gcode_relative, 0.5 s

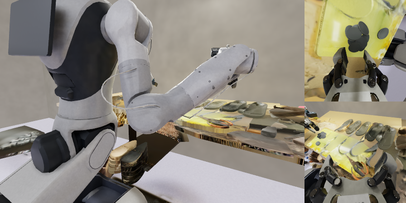R 352 -444 193, 88 37 -30, 37 -93 -5, 126. L 520 67 46, -9 -50 -86, -93 -25 25, 48. Camera -410 -588 235, 83 54 -17, 54 -84 -1

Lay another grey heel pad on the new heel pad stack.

T2 G91 G1 X-1.5 Y-5.3 Z-14.8 A0.0 B0.0 C-0.1 S49.2
